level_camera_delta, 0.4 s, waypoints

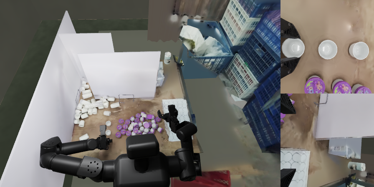R 213 1193 599, -15 57 81, 98 0 19, 108. L -276 1376 383, -2 95 30, 99 -1 11, 42. Camera 1417, 0 85 53, 100 0 0

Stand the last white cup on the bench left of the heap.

L499507498500501500518
